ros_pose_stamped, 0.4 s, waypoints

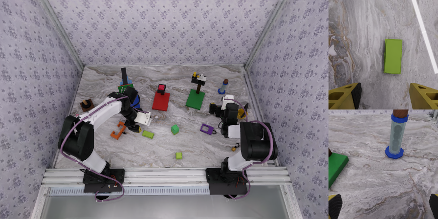R 379 -331 70, 89 -9 -45, -8 -100 4, 93. L 243 122 87, -8 -40 -91, -95 31 -5, 51. Camera -169 -1 957, 50 0 -86, 0 -100 -1
right_pose: {position: {x: 0.3790, y: -0.3312, z: 0.0702}, orientation: {x: 0.850, y: -0.026, z: 0.525, w: 0.037}}
right_gripper: {position: 0.0930}
left_pose: {position: {x: 0.2434, y: 0.1222, z: 0.0873}, orientation: {x: 0.572, y: -0.793, z: 0.141, w: 0.154}}
left_gripper: {position: 0.0513}

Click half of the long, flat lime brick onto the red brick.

right_pose: {position: {x: 0.3791, y: -0.3314, z: 0.0703}, orientation: {x: 0.850, y: -0.027, z: 0.526, w: 0.037}}
left_pose: {position: {x: 0.2321, y: 0.1171, z: 0.0700}, orientation: {x: 0.564, y: -0.794, z: 0.130, w: 0.184}}
left_gripper: {position: 0.0516}
